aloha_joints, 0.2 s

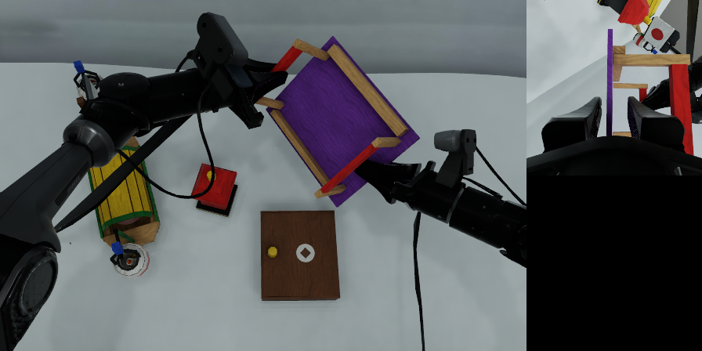R joints -3 111 -52 -73 -54 87, 415 -121 188, 49 80 -34, -38 55 74, 28. L joints -14 133 -98 87 -44 -72, 535 20 229, 46 -83 -31, 85 51 -11, 8. Camera 163 18 791, 36 2 -93, 6 -100 0
[-0.237, 2.319, -1.709, 1.521, -0.775, -1.259, 0.08, -0.047, 1.944, -0.903, -1.267, -0.950, 1.513, 0.28]

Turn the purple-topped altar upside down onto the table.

[-0.237, 2.319, -1.709, 1.521, -0.775, -1.259, 0.00, -0.050, 1.934, -0.897, -1.272, -0.947, 1.522, 0.28]
